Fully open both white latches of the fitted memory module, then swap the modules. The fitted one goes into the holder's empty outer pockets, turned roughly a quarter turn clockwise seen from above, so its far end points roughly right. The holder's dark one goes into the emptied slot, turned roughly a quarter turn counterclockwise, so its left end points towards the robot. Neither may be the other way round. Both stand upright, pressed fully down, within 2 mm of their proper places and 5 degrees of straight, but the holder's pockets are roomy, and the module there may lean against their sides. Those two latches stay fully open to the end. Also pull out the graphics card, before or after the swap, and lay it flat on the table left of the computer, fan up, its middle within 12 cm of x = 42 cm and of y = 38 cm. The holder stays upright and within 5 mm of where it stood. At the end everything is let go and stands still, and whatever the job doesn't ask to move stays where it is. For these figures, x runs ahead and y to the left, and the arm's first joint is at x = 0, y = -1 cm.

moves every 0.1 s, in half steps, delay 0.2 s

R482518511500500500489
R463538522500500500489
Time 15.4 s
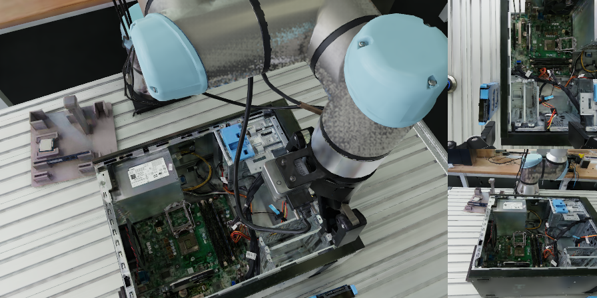C563 R533635295498600499465500594088

R435566540501500498470
R411590553501500498470
R392610566501500498460
R380624572501500498461
R374632577501500496460
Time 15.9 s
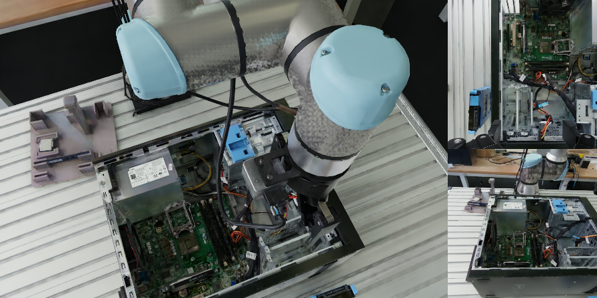C563 R525644300498600499465500594065

R371636580501500496461
R379642581501500496460
R387648581501500498462
R408652577501500498473
R426656573500500500481
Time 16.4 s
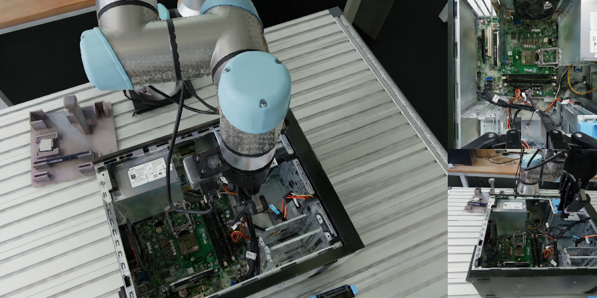C563 R506664311500600500465500594020

R447656567500500500492
R463658564
R474642553
R483628545
R489612534
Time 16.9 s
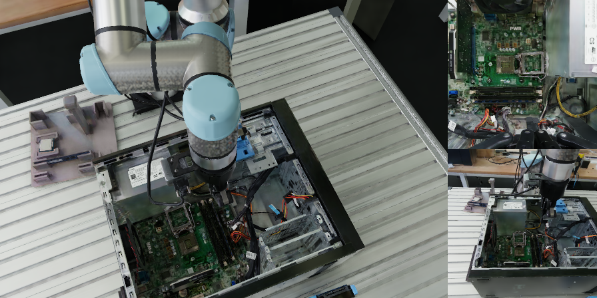C563 R497687321500600500465500594000

R491600527
R494572517
R496548511
R498528506
R499514502
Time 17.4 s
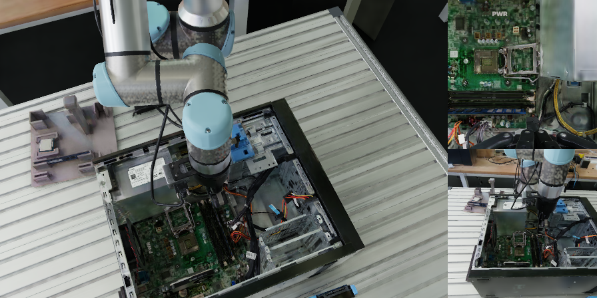C563 R495702326500600500465500594000

R499506502
hold
hold
hold
hold
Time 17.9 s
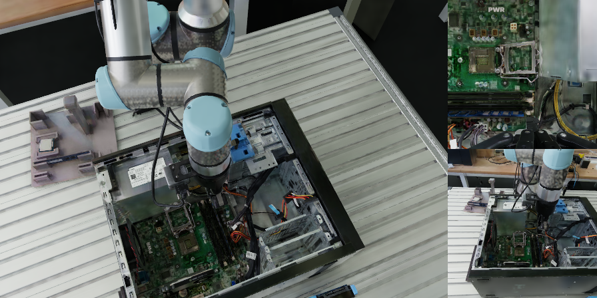C563 R495704326500600500465500594000

R501510503
R502522507
R502524507
R502530507
R503534505
R501530503
R502528501
R502520501
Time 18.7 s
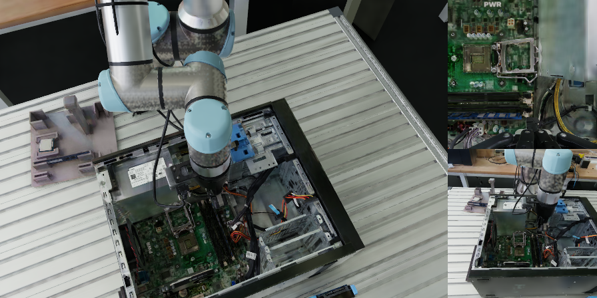C563 R495708327500600500465500594000

R502516501
R502512501
R502508501
R502506501
R502506501
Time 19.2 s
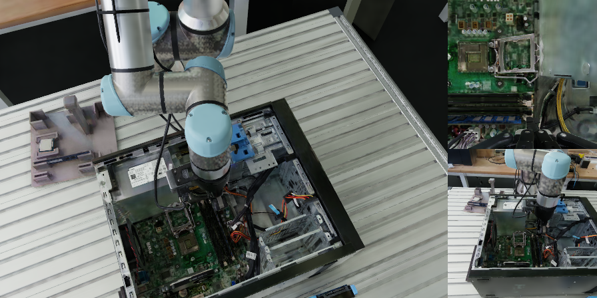C563 R495711327500600500465500594000

R500504500
R500504500
R500504500
hold
R499504502
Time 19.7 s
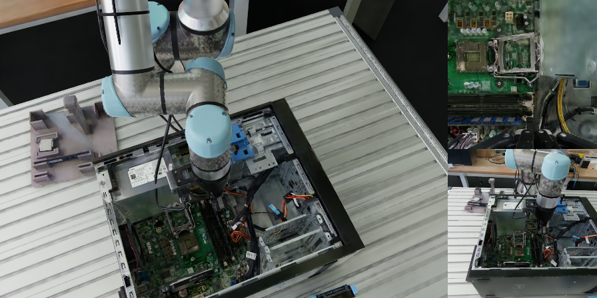C563 R495712327500600500465500594000

R499506502
R499506504
R498506506
R498508508
R498508508
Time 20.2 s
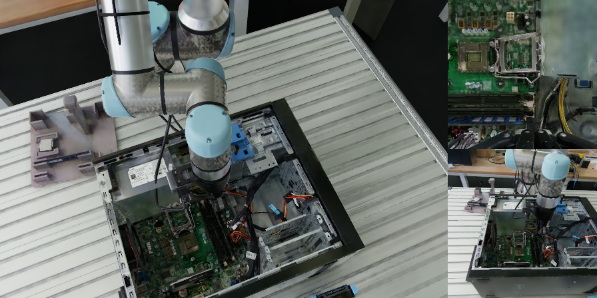C563 R495712327500600499465500594000

R497508510
R496508511
R496508511
R496508511
R496506513
R498502508
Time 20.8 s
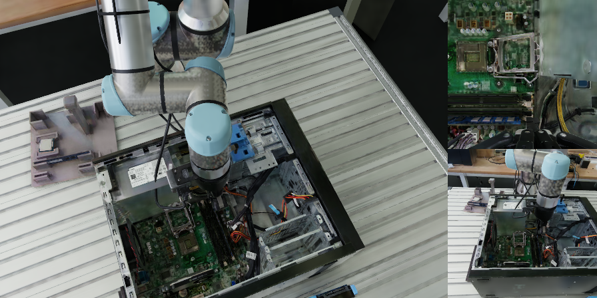C563 R495712328500600500465500594000

R498488506
R498476506
R498472506
R500462500
R499456497
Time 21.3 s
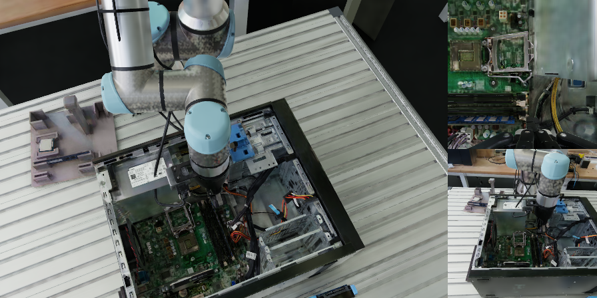C563 R495711329500600500465500594000

R499452497
R499462497
R501472498
R501484498
R501490498
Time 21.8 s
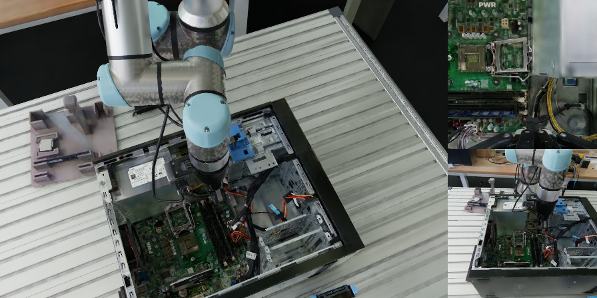C563 R495706329500600500465500594000

R501494498
R500496500
hold
hold
hold
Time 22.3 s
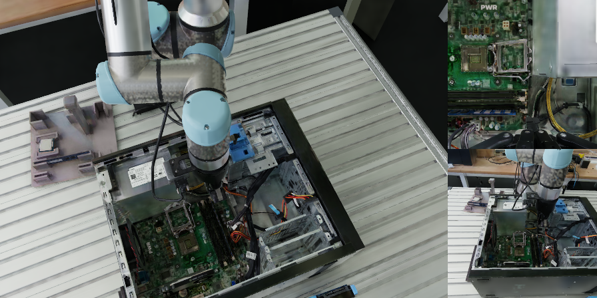C563 R495704329500600500465500594000

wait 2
R504478482
R507458466
R515442429
R520436399
R516440373499500497500
R509448356497500497500
R486460348489500494514
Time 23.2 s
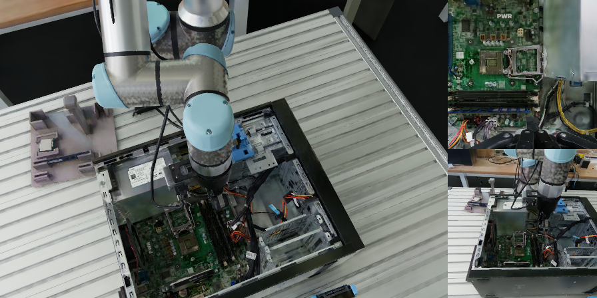C563 R496697320500600500465500594000

R465472343482500492513
R443482345476500490523
R428488346471500491523
R426496358471500491520
R428504371473500491518
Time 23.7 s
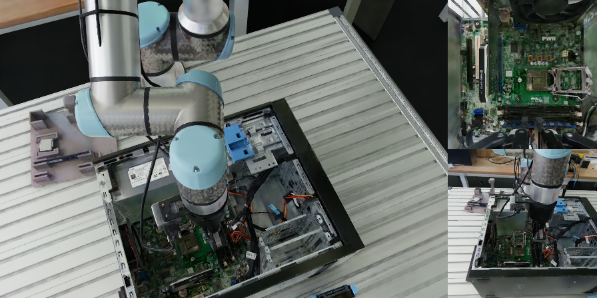C563 R493692297503600492465509593014

R442518395481500494510
R456530416487500496508
R470528442492500498500
R482522465
R490514480
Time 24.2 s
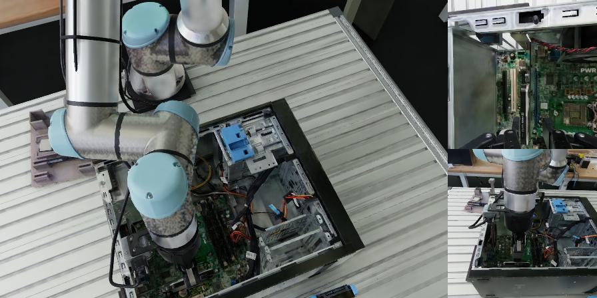C563 R484694281507598481466520592032

R495508490
R497504495
R499504497
hold
hold
